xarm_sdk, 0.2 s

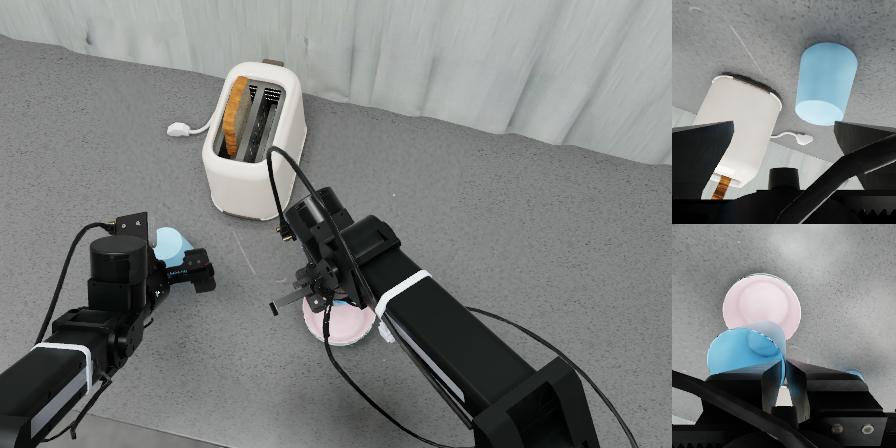R 338 20 166, 16 17 -97, -53 84 6, 4. L 365 243 135, 66 -8 -75, -18 95 -25, 83. Camera 64 -4 991, 41 2 -91, 9 -100 2
right.set_servo_cartesian([338.0, 19.8, 166.1, 176.3, 13.0, -148.4])
right.set_gripper_position(38)
left.set_servo_cartesian([365.3, 243.0, 134.6, -161.5, 37.6, -157.9])
left.set_gripper_position(839)

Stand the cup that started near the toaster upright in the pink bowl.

right.set_servo_cartesian([331.7, 20.5, 159.6, 181.3, 6.5, -149.7])
right.set_gripper_position(0)
left.set_servo_cartesian([367.4, 261.7, 127.7, -170.6, 42.0, -163.8])
left.set_gripper_position(850)
